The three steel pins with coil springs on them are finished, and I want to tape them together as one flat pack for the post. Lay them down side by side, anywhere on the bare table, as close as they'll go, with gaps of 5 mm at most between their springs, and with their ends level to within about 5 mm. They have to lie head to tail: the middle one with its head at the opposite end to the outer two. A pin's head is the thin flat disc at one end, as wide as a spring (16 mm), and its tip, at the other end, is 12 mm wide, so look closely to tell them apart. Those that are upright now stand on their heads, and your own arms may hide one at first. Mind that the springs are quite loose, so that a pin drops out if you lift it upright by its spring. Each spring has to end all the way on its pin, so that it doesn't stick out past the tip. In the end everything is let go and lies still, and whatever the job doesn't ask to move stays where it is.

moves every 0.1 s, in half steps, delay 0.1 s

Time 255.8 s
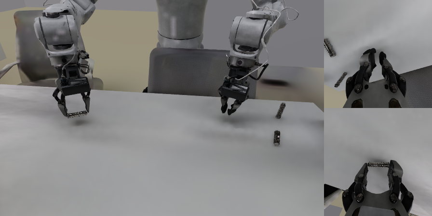C533 R437595380515594468409500458059e416529477 L557595388487597477412500548009e608534468

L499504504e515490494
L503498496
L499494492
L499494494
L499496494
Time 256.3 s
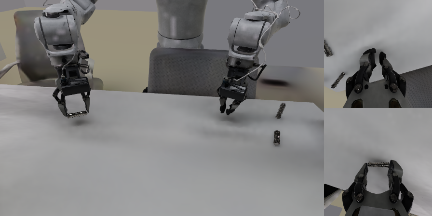C533 R437595380515594468409500458059e416529477 L557596389487597478413500548009e610533468

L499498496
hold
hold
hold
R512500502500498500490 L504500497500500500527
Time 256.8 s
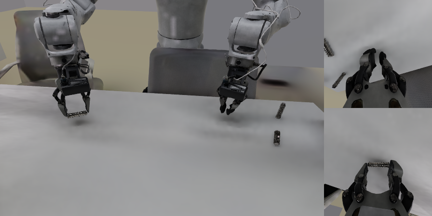C533 R437595380515594468409500458059e416529477 L557595389487596477413500548009e611533467

R523498503 L505498495500500500527
R549496508500492500490 L513496492498500500517
R572496513500488500490 L519494487e525482489
R560498512502490500490 L515496490e524480487
R558498511502490500490 L521496487
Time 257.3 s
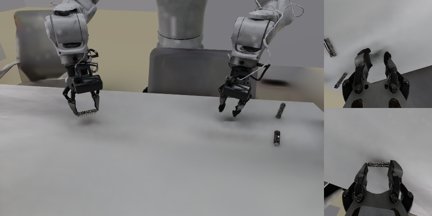C533 R447594381516594469412500453059e418530476 L560595387487596476413500548035e613531466

R566496511500490500490e507500491 L521498487
R584490511498486498490e509502489 L526496484498500500500
R553494507500490500490 L519496487e519484491
R551496505500492500490 L522496487e523480489
R564496508500490500490 L530496482498500500500
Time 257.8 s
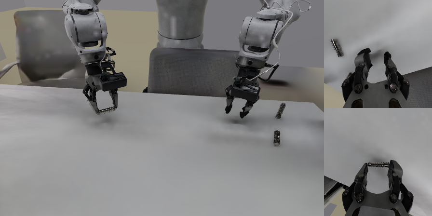C533 R460593384518594471415500447059e420531474 L564594384486596476413500549035e616528464

R582494511500486498490 L535496477
R555494507500490500490e508498485 L524498485
R555496507500492500490e506496483 L524496483
R564496508498490500490 L530496480498500502500
R580498512498486498490 L539496475496498501500e521480493
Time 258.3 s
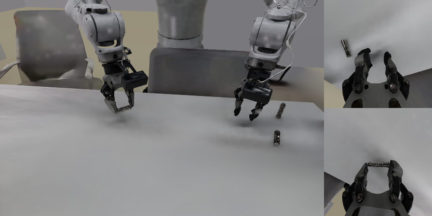C533 R476593386521594473420500440059e424531470 L571593379485595474413499549035e619525463

R556498509500490500490 L528498484e517482492
R554498509500492500490 L526500484
R566498508500490500490e519498477 L528502480498500502500
R580500514500488498490e527498472 L537500475
R551498505498492500490 L528500484
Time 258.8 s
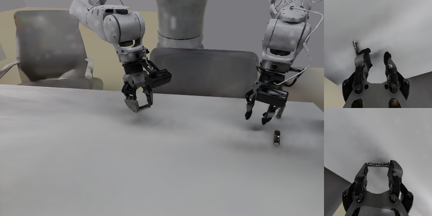C533 R492593389523594474426500433059e430533467 L578593375484595473413500549035e622522462

R551498507500492500490 L524500485498498500500
R564498508500490500490 L528502482
R580498512500486500490 L535502477498500500500
R554500509500492500490e521494477 L524500483
R554500509500492500490e519492477 L521500487
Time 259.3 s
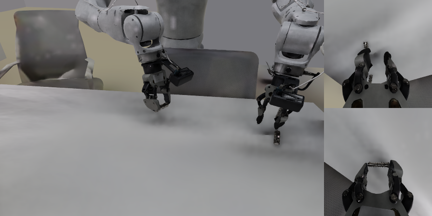C533 R506593391526594476431500428059e437533462 L585594370484594471413500549035e623521461

R559500506500490500490 L520500485498500502500
R578498512500488500490 L526502482
R553498507500492500490 L519502489
R554500509500490500490 L513500492
R562504508500490500490 L513500490498498500500
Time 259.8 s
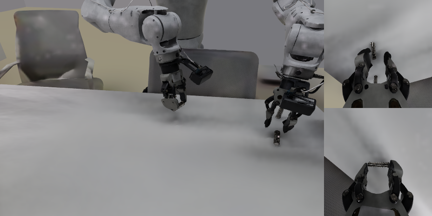C533 R518593392527594478436500423059e444532458 L589594368483594471413500549035e623520460

R580502514500488500490e547490474 L515502490
R554502509500492500490e527488478 L511502494
R549502506498490500490 L507500495
R562506508500490500490 L507498495
R574504512500488500490 L505500495
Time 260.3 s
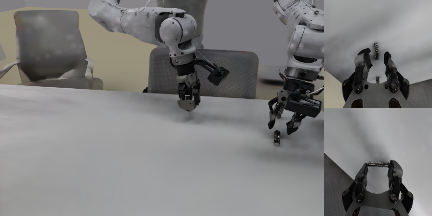C533 R533594395528594480442500418059e452530454 L591595366484594470412500548035e623520459

R554502509500492500490 L504500497
R541502507500494500490
R539502505500494500490
R539502505498494500490
R533502504498494500490
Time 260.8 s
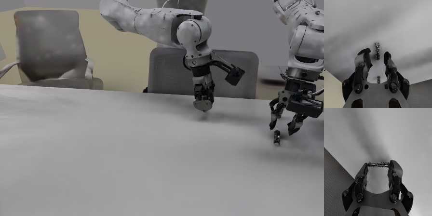C533 R545595397529594482448500415059e462529452 L592595366484594470412500548035e623520459

R525502505
R521500503e511490491
R514498502e505490489
R512498502500496500490
R515500504
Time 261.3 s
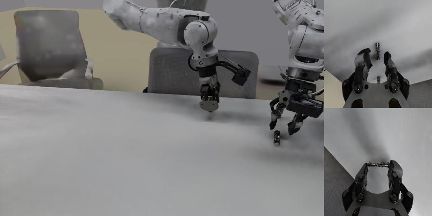C533 R549596397530594482450500414059e465528450 L592595366484594470412500548035e623520459

R519500504
R519500504500496500490
R512498502
R506498501
R504498501
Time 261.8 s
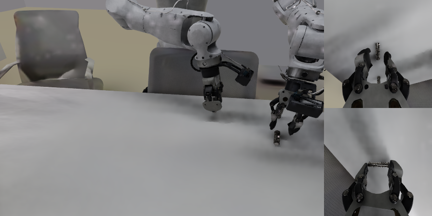C533 R552596398530594483451500413059e468527450 L592595366484594470412500548035e623520459

R504498501
R506498501
R506498501
hold
hold
hold
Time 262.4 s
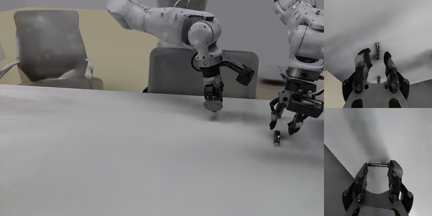C533 R552596398530594484452500412059e468527450 L592595366484594470412500548035e623520459

R500506500 L500506500
R498510498 L500512500
R498520498 L498524500500498500500
R498528498 L496532501500496500500
R498530502 L497534504
R499528504 L499532506
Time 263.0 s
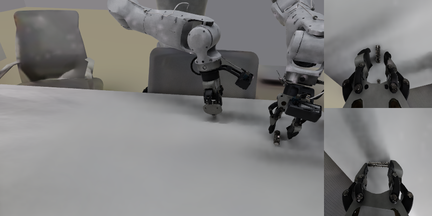C533 R552600397530594483452500412059e469527450 L591598365484593468412501547035e621521458

R501520504 L501526508
R499514504 L501520508
R501508506 L501512506502500500474
R503504510 L499510506502500500474
R503502510500500500514 L499508506502500500484
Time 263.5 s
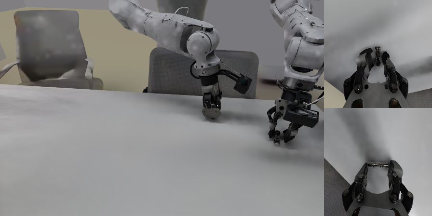C533 R552603397530594483452500412059e470527451 L591602365484594468411501546014e620521458

R503502508500500500513 L501506506502500500495
R501504504500500500511 L501506506502500500495
R499504504 L501506506502500500495
R499500504 L501500506502500500505
R499496504 L501492506
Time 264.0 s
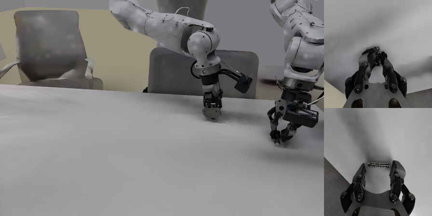C533 R553603397530594483452499412071e470528451 L591602365484594469411500546014e620521458

R494482503 L501474504
R494472501 L502460500
R478464501499498496500 L501462496
R460462503497496492500 L501472496
R436474504497496490500 L502484498
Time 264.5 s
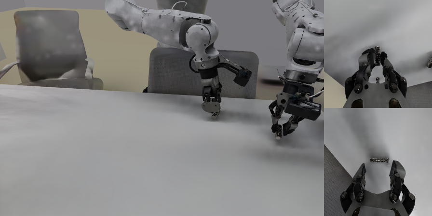C533 R549596398533593482453500412071e462528452 L591596366484594470412500547014e622520459

R429484511497494490500 L501490496
R431490511497496490500 L502496498
R435488513497496490500 L502496498
R431488515497494490500 L502496498
R425488514495494491500 L502496498
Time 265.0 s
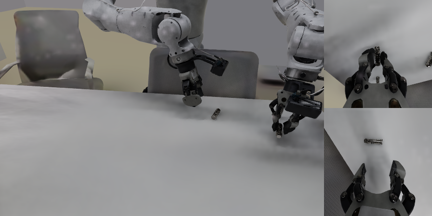C533 R534592401541590481458500409071e444530456 L591595366484594470412500547014e622520459

R451494508497498494500 L502496498
R455488508497498494500
R449476511497494490500
R435476509497496490500
R456484506497498494500
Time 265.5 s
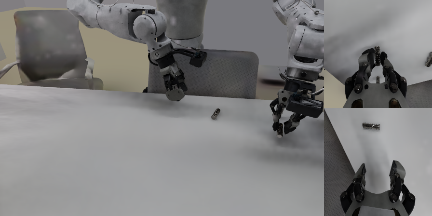C533 R519588403549585480462500407071e427528462 L591595366484594469411500546014e623520459

R469484506499498496500
R473478508499498496500
R470480504497498496500e475496521
R478484505e482498518
R482488502
